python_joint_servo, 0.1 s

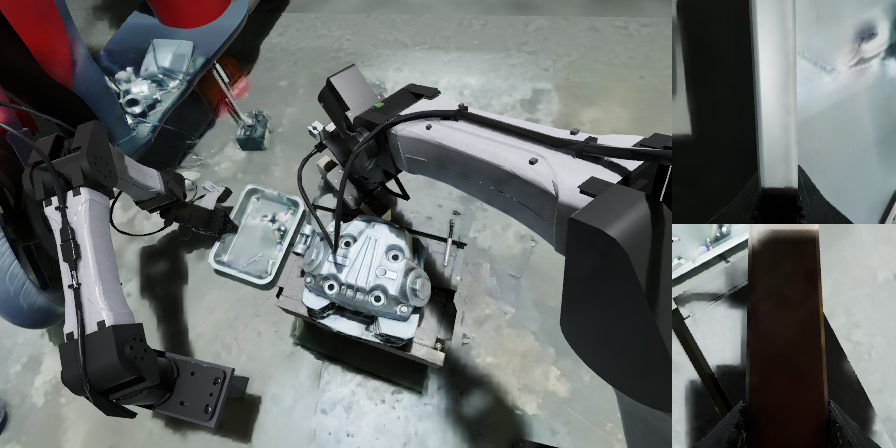R joints 46 130 104 -41 -2 -7, 363 76 351, 24 30 -92, 80 -60 2, 30. L joints 32 167 92 -18 27 36, 372 445 45, 21 -43 -88, -12 -90 41, 10. Camera 56 -19 849, 41 20 -89, 21 -97 -12
right.servo_j([0.801, 2.276, 1.814, -0.715, -0.038, -0.127])
right.gripper.move(0.030)
left.servo_j([0.551, 2.911, 1.610, -0.312, 0.480, 0.636])
left.gripper.move(0.010)

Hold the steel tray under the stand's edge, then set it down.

right.servo_j([0.798, 2.280, 1.768, -0.662, -0.068, -0.137])
right.gripper.move(0.000)
left.servo_j([0.565, 2.967, 1.671, -0.357, 0.488, 0.643])
left.gripper.move(0.000)
